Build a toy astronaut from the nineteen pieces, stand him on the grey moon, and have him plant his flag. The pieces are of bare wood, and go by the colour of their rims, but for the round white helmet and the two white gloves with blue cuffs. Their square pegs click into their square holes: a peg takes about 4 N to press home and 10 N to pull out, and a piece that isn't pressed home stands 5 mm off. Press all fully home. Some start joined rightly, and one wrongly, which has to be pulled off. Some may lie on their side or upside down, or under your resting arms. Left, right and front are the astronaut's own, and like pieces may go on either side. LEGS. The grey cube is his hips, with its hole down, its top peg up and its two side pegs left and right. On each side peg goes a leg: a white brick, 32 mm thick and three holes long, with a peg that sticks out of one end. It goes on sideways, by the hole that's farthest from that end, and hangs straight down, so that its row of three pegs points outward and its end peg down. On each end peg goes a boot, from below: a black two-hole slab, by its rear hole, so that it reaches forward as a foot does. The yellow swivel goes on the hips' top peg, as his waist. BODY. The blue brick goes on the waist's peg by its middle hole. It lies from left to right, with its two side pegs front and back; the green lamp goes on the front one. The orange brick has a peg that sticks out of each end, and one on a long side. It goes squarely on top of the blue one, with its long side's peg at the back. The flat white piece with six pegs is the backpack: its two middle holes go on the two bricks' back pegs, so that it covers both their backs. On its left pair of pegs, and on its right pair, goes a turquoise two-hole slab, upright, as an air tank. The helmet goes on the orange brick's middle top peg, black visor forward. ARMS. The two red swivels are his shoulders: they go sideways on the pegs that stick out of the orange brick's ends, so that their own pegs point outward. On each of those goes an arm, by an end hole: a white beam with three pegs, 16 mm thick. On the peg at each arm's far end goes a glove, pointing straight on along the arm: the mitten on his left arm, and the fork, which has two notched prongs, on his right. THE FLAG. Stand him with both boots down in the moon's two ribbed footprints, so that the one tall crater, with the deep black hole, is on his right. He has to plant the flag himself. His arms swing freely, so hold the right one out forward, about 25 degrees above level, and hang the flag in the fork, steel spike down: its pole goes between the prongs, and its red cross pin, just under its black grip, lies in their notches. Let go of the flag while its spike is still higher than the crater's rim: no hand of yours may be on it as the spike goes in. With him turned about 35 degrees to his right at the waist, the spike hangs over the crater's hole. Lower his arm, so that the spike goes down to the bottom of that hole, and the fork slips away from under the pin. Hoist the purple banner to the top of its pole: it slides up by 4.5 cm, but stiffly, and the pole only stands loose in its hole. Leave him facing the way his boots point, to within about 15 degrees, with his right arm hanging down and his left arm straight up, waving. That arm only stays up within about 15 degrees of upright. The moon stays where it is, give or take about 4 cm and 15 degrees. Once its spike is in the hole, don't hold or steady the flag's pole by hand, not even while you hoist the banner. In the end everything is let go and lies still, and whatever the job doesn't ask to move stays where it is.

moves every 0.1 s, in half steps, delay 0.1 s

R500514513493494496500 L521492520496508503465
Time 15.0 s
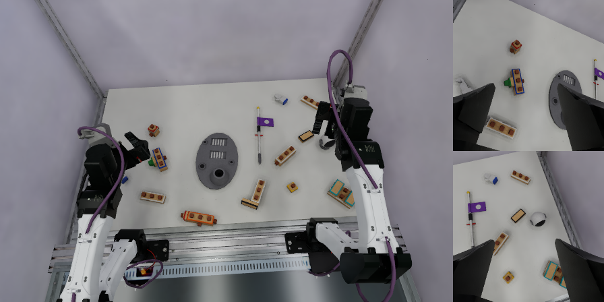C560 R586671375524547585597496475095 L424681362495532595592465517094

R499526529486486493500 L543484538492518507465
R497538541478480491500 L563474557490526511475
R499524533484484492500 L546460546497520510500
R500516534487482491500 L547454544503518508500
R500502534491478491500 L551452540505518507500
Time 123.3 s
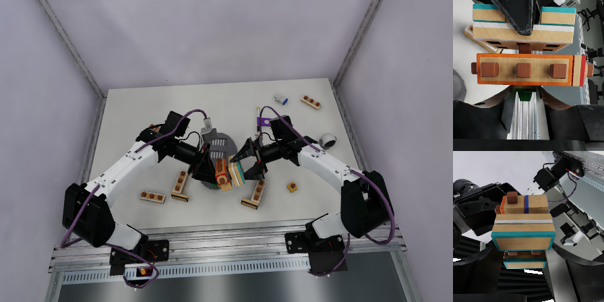C560 R505687343406528480534574441063 L493690337589537474503438422030

R534494509500496509490 L512486508507504490490
R537492506499496506490 L507488504505504494490
R535488498497496505490 L503490499
R527480496499496506490 L500494496
R515476497501498507490 L498498495
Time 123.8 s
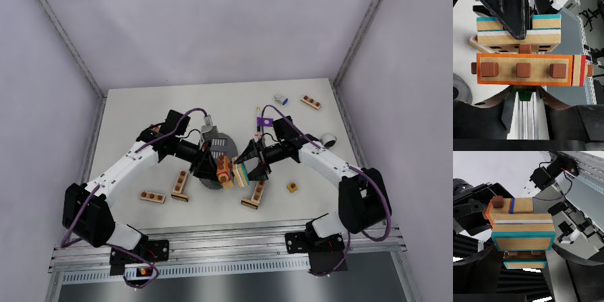C560 R509690342406528478535574442063 L494688339591534475499443418030

R503476499500498509490 L496504495494500503490
R496474500500498509490 L496506495494500503490
R493476501500500509490 L496506495495498504490
R490480497500500509490 L495506497495498504490
R494484495499500506490 L497506501
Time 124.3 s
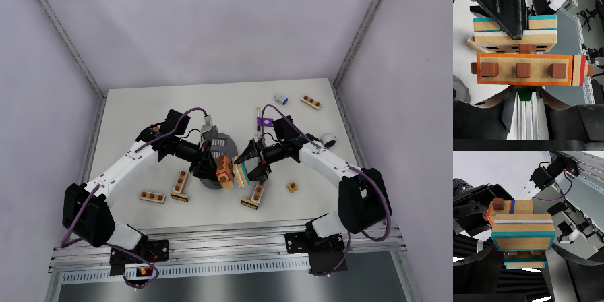C560 R508689342406527478535574443063 L494688338590534474499441419030

R497484496499500506490 L500504504
R501482498 L503502508
R504484497 L503500508
R505486496 L503500508
R505486496 L503500508
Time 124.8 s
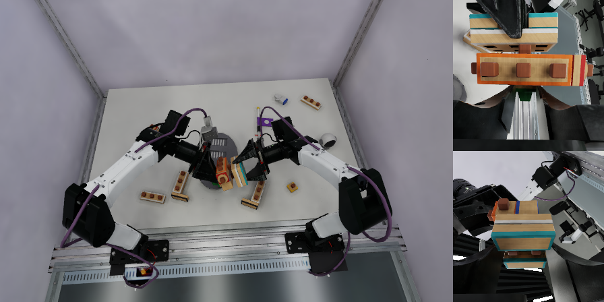C560 R507689342406526479534574442063 L494688337590535473500439421030

R505486496 L503500508
R505486496 L503500508
R505486496 L503500508
R505486496 L503500508
R504488497 L503502508
R502492496 L502502505
R502494496 L502504505
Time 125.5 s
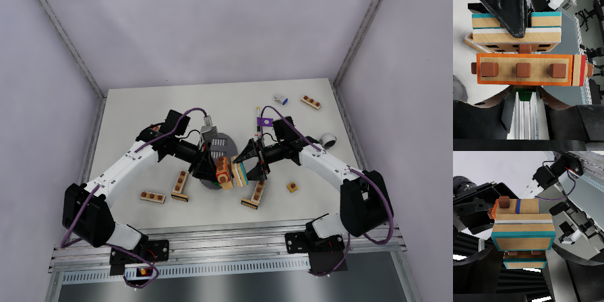C560 R508688342406526479533575443063 L494688337590534474499440420030

R501494498 L500504504
R502496496 L500504504
R502496496 L500504504
R502496496 L500504504
R502496496 L500504504
R502496496 L501504503
R500498496 L499504502
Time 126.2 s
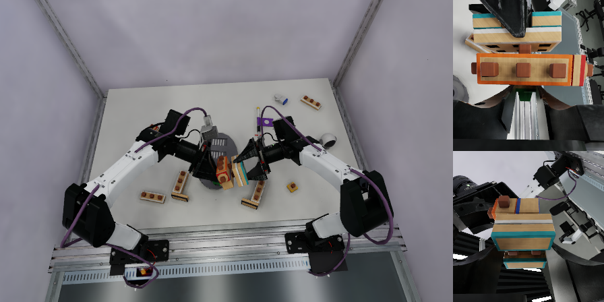C560 R508687342405525479532575442063 L494688338590534474499441419030

L499504502
L498504499
L498504499
R499488497503500495490 L498504499
R499476497507502490490 L498504499
R499476497507504490490
R499480502509504491490 L497502496
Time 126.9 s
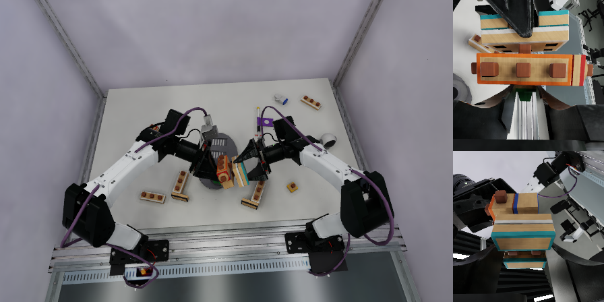C560 R508686341406525478533574441063 L494688339590535476500443418030

R498494508509504491490 L497500489493502501490
R496504516507506490490 L496500487491504500490
R496506521508506493490 L496500487491504500490
R496508521508508493490 L496500487491504500490
R496508521508506493490 L496500487491504500490
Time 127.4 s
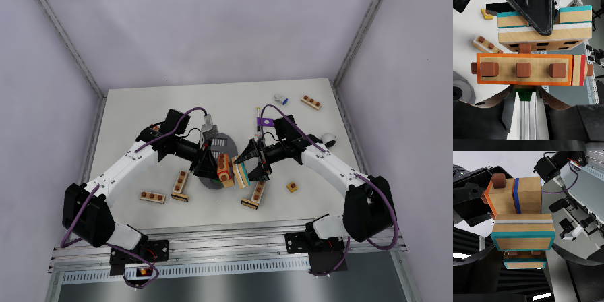C560 R508683339406525477534574442063 L494688340591535477501444417030

R497510519506506492490 L497500487493504501490
R499508515505504496490 L498498490494504499490
R500510509 L501496494
R501510503 L501496498
R502506501 L503494499
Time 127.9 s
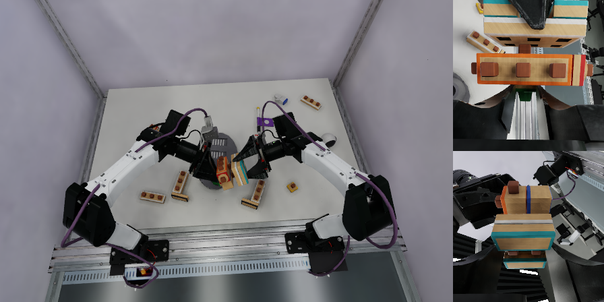C560 R508683342406529480535576445063 L494689338590536474500440420030

L502494501
L501496503
L501496503
L501496503
L501496503
L501496503
hold
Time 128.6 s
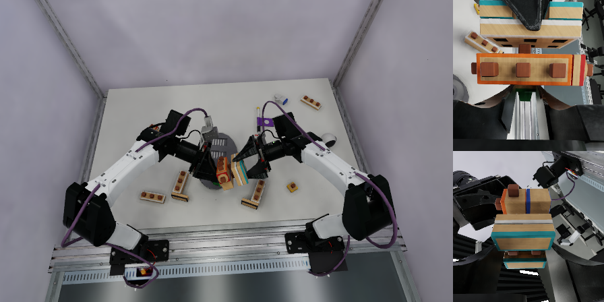C560 R508684342406529480535576445063 L494689338590535474499440420030

hold
hold
hold
hold
hold
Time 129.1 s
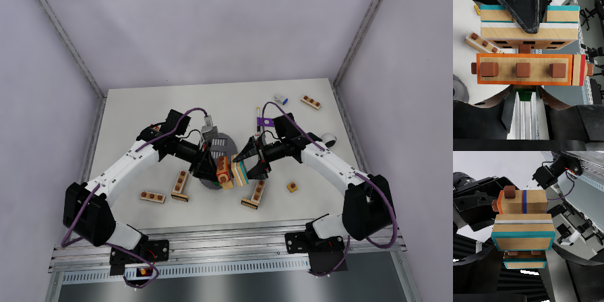C560 R508684341406529480535575444063 L494688338590535474499441420030

hold
R500502500499502502490
R501508503498502504490
R501508503
hold
R499492502
R500492500
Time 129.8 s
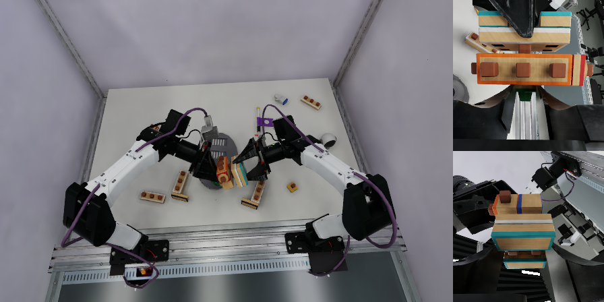C560 R508686342406529481535575443063 L494688338590535474499441420030

R500494500
R501494498
R501496498
hold
hold
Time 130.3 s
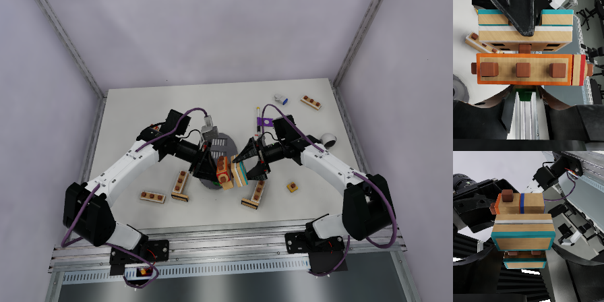C560 R507686342406528481534575443063 L494688338590535474499441420030

hold
R498498499
R494496499
R489498499
R489498499
R492500498
R493500496
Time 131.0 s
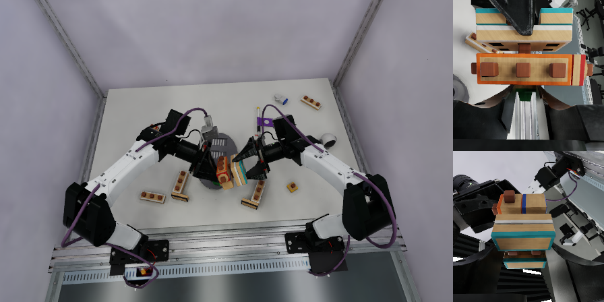C560 R507685342406527481533575442063 L494688338590535474499441420030

R493500496
R493500496
R493500496
R493500496
R495502497
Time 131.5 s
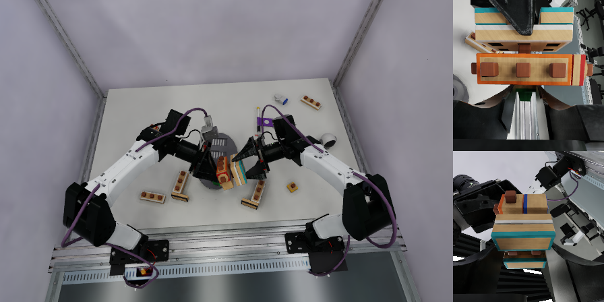C560 R507685342405526481532575442063 L494688338590535474499440420030

hold
hold
hold
hold
hold
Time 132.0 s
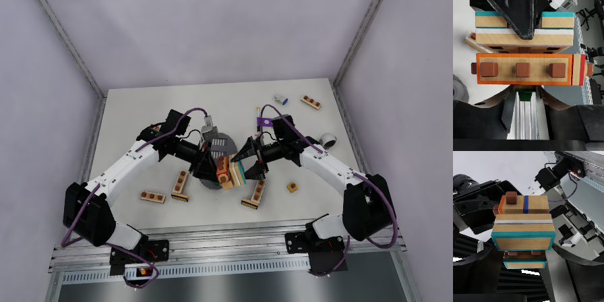C560 R506685342406527481533576444063 L494688338590535473499440420030

hold
R488510496500496496490 L509484505509504491490
R476520494501492494490 L518468509518508482490
R471526494502492492490 L525456513524510476490
R472532497503490490490 L531444518530512468490
R477530497500500491490 L531444518529512470490
R481530497496510491490 L530446520529512470490
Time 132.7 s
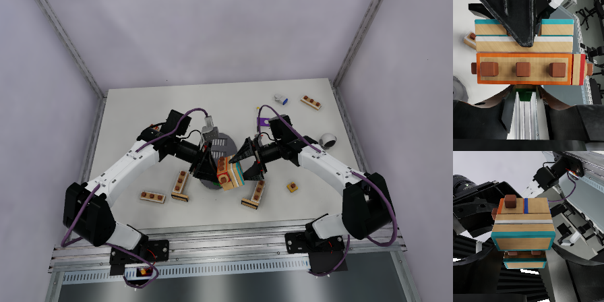C560 R505686341406528480535576444063 L494688337590535473499440420030

R483528498495512493490 L527450518527510474490
R483524498495512493490 L525454517525510474490
R486518502497506494490 L518464518519506481490
R487514504498502495490 L512472515516504486490
R488512505500498496490 L510478516513502489490
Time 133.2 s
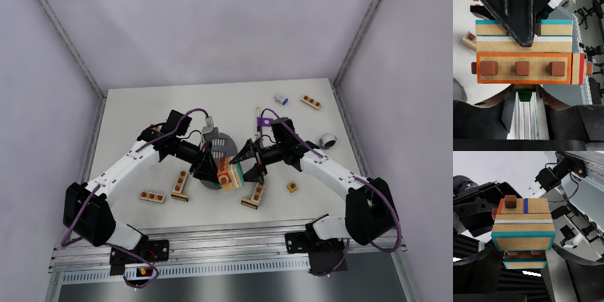C560 R505686341405527483532575443063 L494688337590534472498440420030

R489510508 L506484514511500492490
R489508508 L507486513509500491490
R491506509499498497490 L504490509507500495490
R491504509501496498490 L501496507504500497490
R493502510 L498500508502498501490
R494500508 L496502507
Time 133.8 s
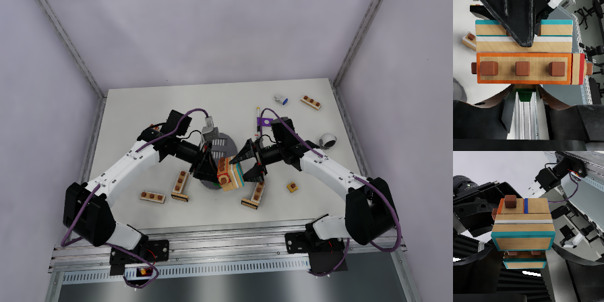C560 R505686341405527482532575443063 L494688337590534472498440420030

R494500508 L497502505
R494500508 L497502505
R494500508 L497502505
R494500508 L497502505
R494500508 L497502505
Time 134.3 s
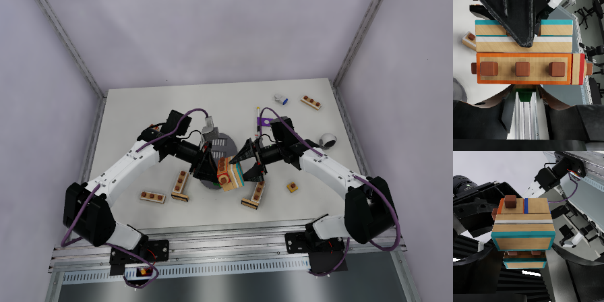C560 R505686341406528482533575443063 L494688337590534472498440420030

R494502508 L497502505
R495502504 L498500504
R496500503
hold
hold
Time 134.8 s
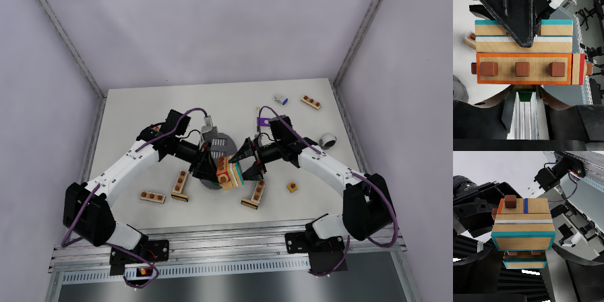C560 R504686342406528481534575443063 L494688337590534473499440420030

R501498503501500503490 L496504498498500504490
R505496503 L492508498495500504490
R507492504 L488510496493498505490
R512490504503500504490 L485514494490498506490
R510492503 L485514494492498507490
R510492503499500502490 L487514495492498507490
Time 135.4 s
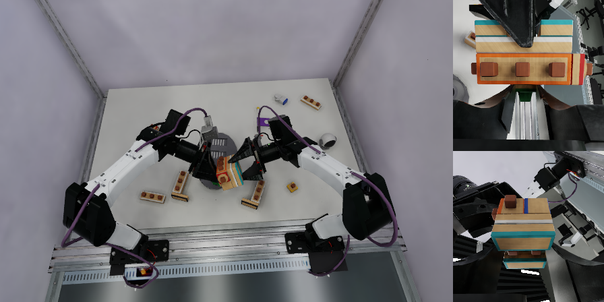C560 R504686342406528481534576444063 L494688337590535473499441419030

R511492501 L487514495492498507490
R511492501 L488514494492496507490
R511492501 L486514493491498509490
R510492498 L486514493491498509490
R508492497 L488514494491498509490
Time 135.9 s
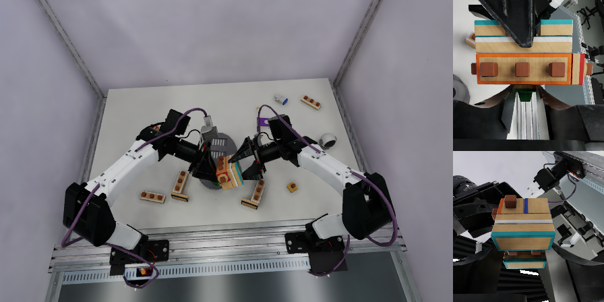C560 R504686342406528481534576445063 L494688338590535473498442419030

R508494497 L488514494490496506490
R508494497 L488514494490496506490
R508494497 L488514494489496508490
R508494497 L488516494489496508490
R508494497 L488516494489496508490
R508494497 L488516494489496508490
R508494497 L488516494489496508490
R508494497 L488516494489496508490
R508494497 L488516494489496508490
R506498497 L491512495490498506490
R503500495 L496508495494498503490
R500502496 L499504497495498502490
R498504495496500500490 L503500499496500500490
R498504495
R500504496
R501504498
R501504498
R501504498
R501504498
R501504498
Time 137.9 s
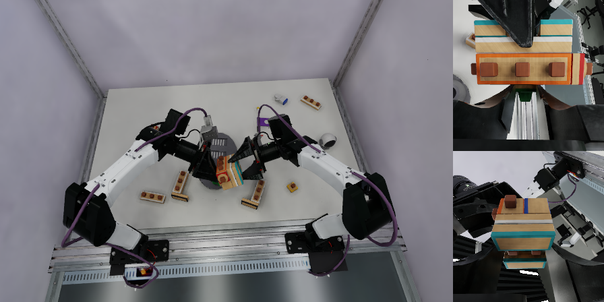C560 R504685342406528481534576445063 L494688338590535473498442419030

R501504498
R501504498
hold
hold
hold
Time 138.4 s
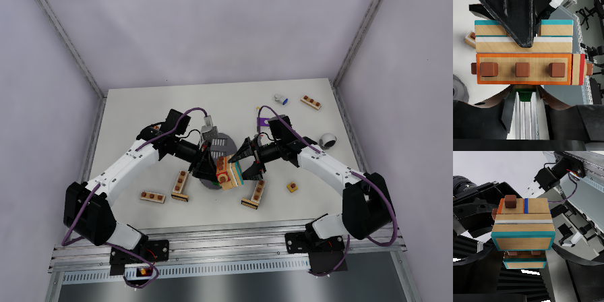C560 R504686342406528480534575444063 L494688338590535473499440420030

hold
hold
R506504489498496499522
R510508480496492498522
R531502487497494496521
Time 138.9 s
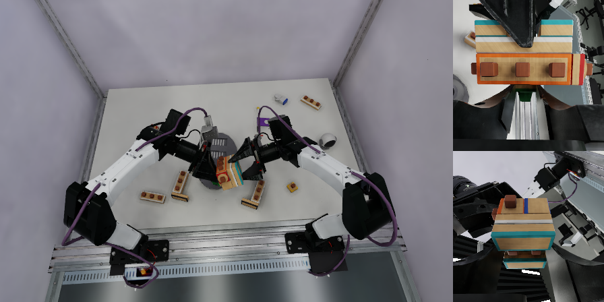C560 R504686341406528480534575443073 L494688338590535473499440420030

R550492499504496497500
R559488521514500498500
R560486540524504497500
R550504551536504492500
R546522555543504486500
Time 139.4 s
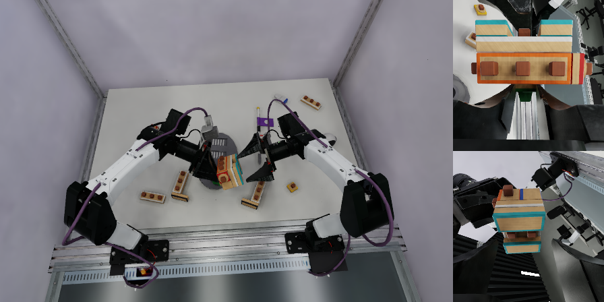C560 R513685344406530483535576445084 L494688338590535473499441419030

R545536561551504479500 L498504504502496505490
R547544570557506473500 L496512512503492508490
R550544573556504470500 L512524533506486519490
R554542571552504469500 L531536554509482530490
R547536562544502471500 L538540562510482532490
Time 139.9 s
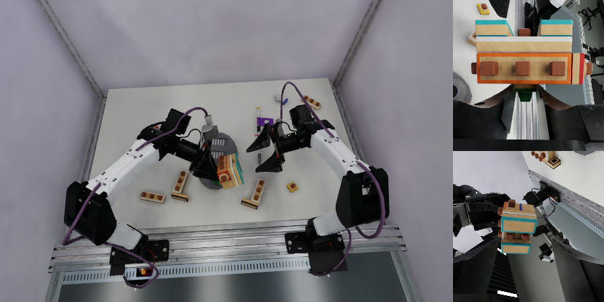C560 R521690354409541496540584463084 L494689340589537475502441419030

R549536557541500469500 L547546570511482535490
R554536557541500469500 L546550571513478536490
R554534557538500470500 L541544569514478534490
R562536559537500467500 L546546569517474533490
R565534558538498466500 L548546572517472533490
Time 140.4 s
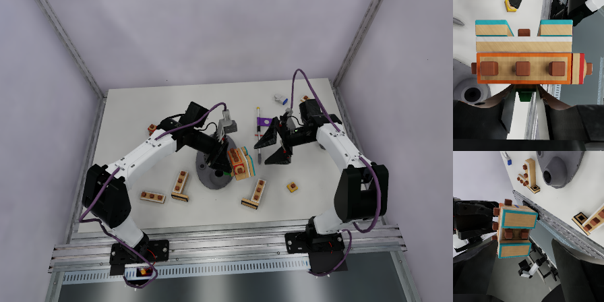C560 R530695362415553507550584479084 L504696350583554484518447417030

R565532558535496466500 L548542572518472530490
R571532555536496465500 L554542575521470529490
R577532556534496464500 L554542578523468530490
R577530551533496463500 L552538574523468525490
R582530554532494460500 L558538575526468525490
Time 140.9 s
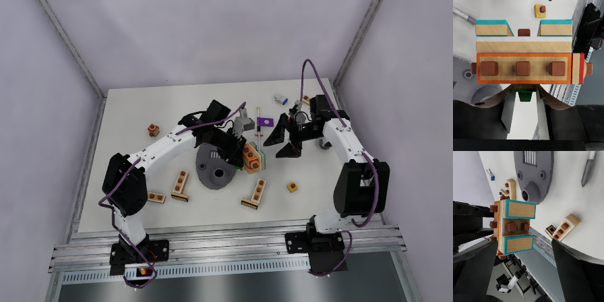C560 R540700370424562518562578493084 L514705359573568497536457417030

R588530552531492457500 L558540575527464523490
R585528549527492460500 L556534574527466521490
R593528546527490457500 L560532571530464520490
R597528543525490457500 L562528572531462518490
R593526542523488456500 L557524568533462515490
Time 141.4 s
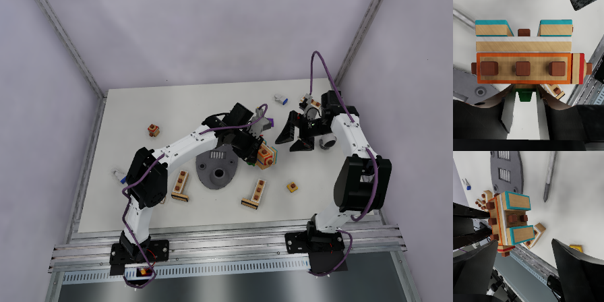C560 R553704376436572527575566505084 L526713368563577512551471419030

R601524541521488455500 L559522564534462513490
R604524538519488454500 L558522562535460511490
R606522535518488456500 L558518562534460509490
R611522533517488455500 L560514558536460505490
R611522533515486454500 L558512553537460503490
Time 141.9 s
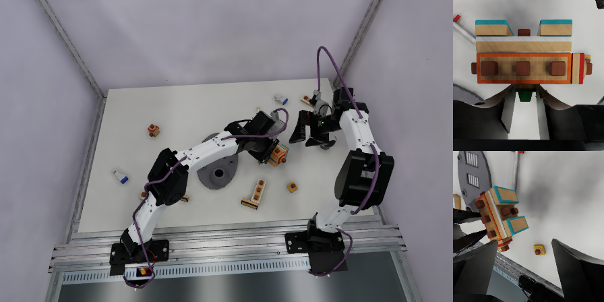C560 R569708381450580533586548514084 L538721373554579530564485424030

R613520534513486453500 L559508551538460501490
R615522535511486452500 L560506545537464499490
R617522536510486451500 L557506538534468495490
R618522536509486453500 L552506534532472494490
R616526542507486452500 L533510533527476496490
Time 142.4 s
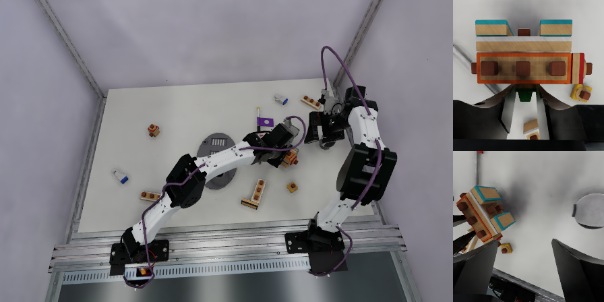C560 R585713385465587535593529521084 L550729374547576544572495431030

R609528545507486456500 L517510536524478497490
R600528547506488458500 L502508535520480497490
R580518541507490465500 L497500537519482498490
R570516539507492470500 L495502531516482499490
R560514536507494474500 L490508528515484501490
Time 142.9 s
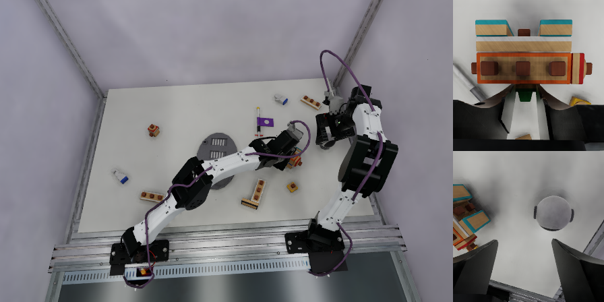C560 R598719389478592534595513527084 L555732375547573549574497433030

R558514537505494478500 L489512526514484503490
R554514535504496479500 L489512526514484503490
R551512533504496479500 L487510525514484503490
R548508529503496481500 L487510525514486503490
R546506528503498481500 L487512525514486503490
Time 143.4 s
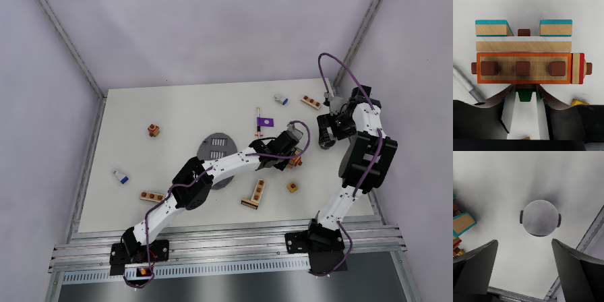C560 R602722392481593533595509529084 L555733375547573550575497434030

R541502526504498484500 L485512524513486505490
R538500522504498484500 L487514525513486505490
R535496520505498487500 L487512525513486505490
R533496519505498487500 L487512525513486505490
R533496519505500487500 L485510524513486505490
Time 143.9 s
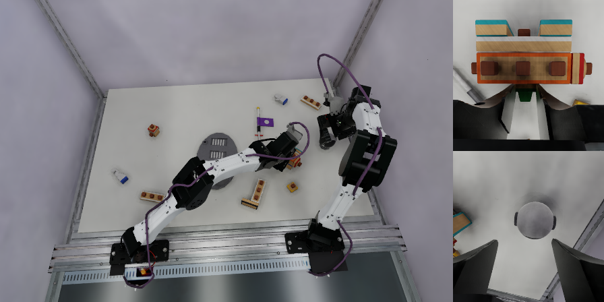C560 R604724393483593533595506530084 L555735375547573550575497434030

R530496520505500487500 L485508524513486505490
R527496518504500488500 L486508522512486504490
R519498512502500492500 L487504516509488505490
R511500506 L489504512507492504490
L492502507505494503490
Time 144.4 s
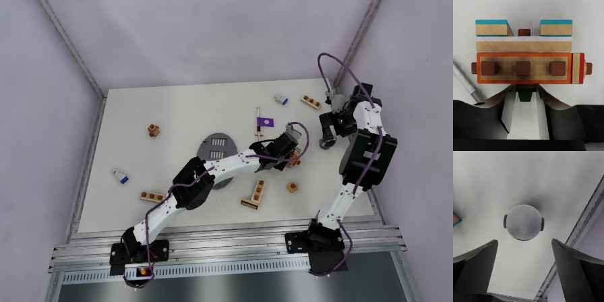C560 R607723395488593535595501531084 L554735377545571554577500437030

L494502503
L493502501
L494502499
L494502499
L494502499
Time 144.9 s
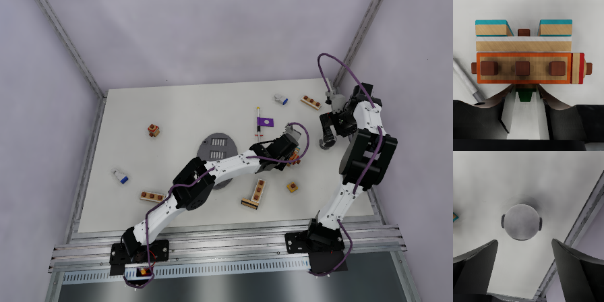C560 R608723395489593534595500531084 L554736378544570557579501438030

L494500499
L494500499
L494502499
L495502497
L495502497
R498500499499500502510 L498500499499500502522
R498500499499500502510 L499498502500500500522
R496500498499500502508 L489484487500500500521
R497500496 L480468469
R497500496 L469452468498500499500
R497500496 L473416479500498491500
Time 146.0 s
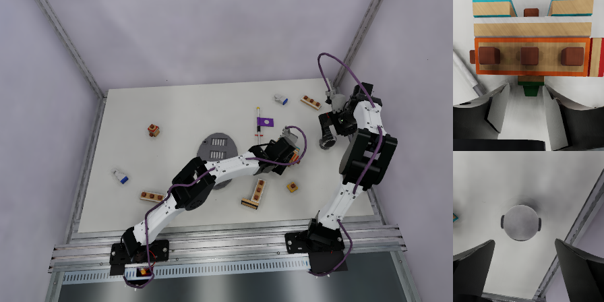C560 R608723396489593535595500531094 L549739376539573557580505440051

R497500496 L464420504498494490500
L450436528497488492500
L454458532495488493500
L439474545493484496500
L430478547490482497500
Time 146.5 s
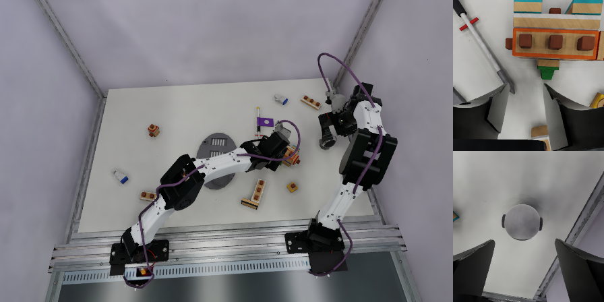C560 R608723395489593534595500531094 L541731378537572559582504443051

L440472537493486496500
L438462538492484494500
L436458537493484492500
L428460539493482492500
L447464529493488492500
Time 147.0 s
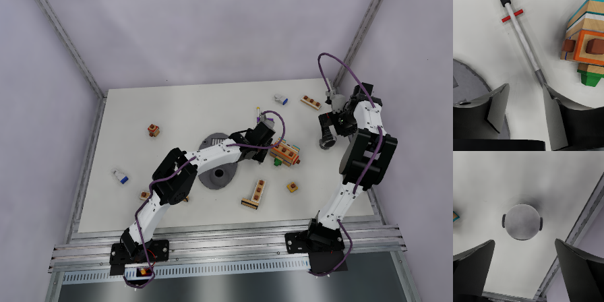C560 R608723395488593534595501531094 L527732387527575560589505454051

L443468527493488492500
L442470522490488493500
L430472522490484493500
L447468520491488491500
L442468520491486491500
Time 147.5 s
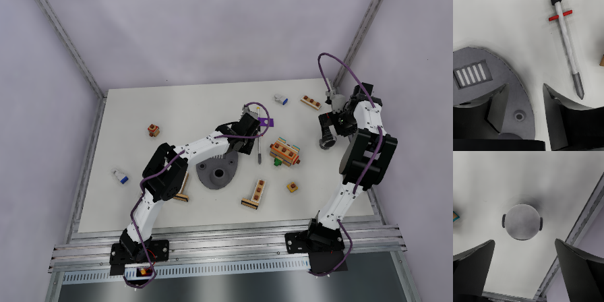C560 R608723395488593534595501531094 L513731393519578560593505464051

L440470516491486491500
L429474515489486490500
L443474511491488491500
L440472512492486489500
L442472508492486489500
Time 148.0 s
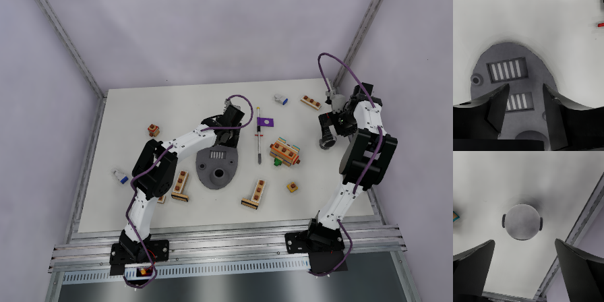C560 R608723395488593534595501531094 L499730399511580559597505475051

L429476506489484490500
L445474506492488489500
L439476505490486488500
L437476499490486488500
L428478496488484489500
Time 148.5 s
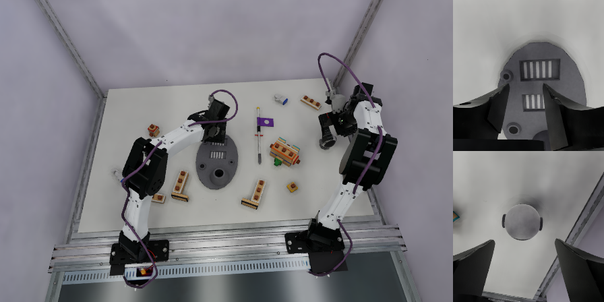C560 R608723395488593534595501531094 L485729401505582557599504486051

L443478497492486489500
L442478495492484489500
L440480489490484488500
L427480489489482490500
L441480492492486489500
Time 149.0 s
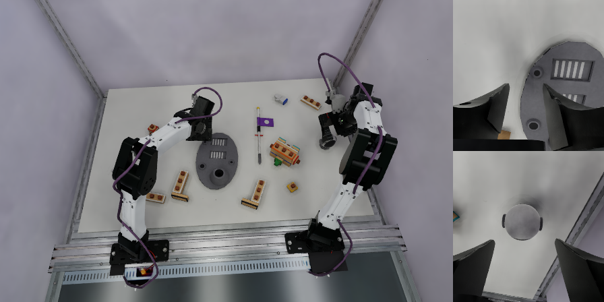C560 R608723395488593534595501531094 L471729401498584554600504498051

L437480488492484489500
L440482480490484488500
L429484477489480487500
L444482482493484487500
L443482480493482487500
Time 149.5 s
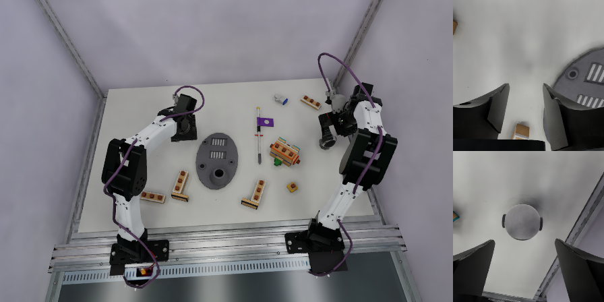C560 R608723395488593534595501531094 L455728400491586549599504511051

L444484473491482486500
L432486470489480486500
L446486474491484486500
L446486470491482486500
L449488464491482486500
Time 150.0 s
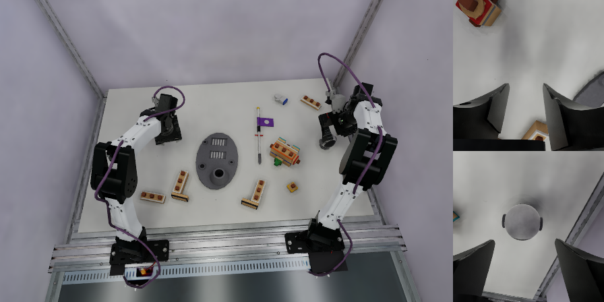C560 R608723395488593534595501531094 L440728397486588544597503525051

L439490457489478486500
L450488465493482487500
L450488463493480487500
L452490457491480486500
L442492447489476486500
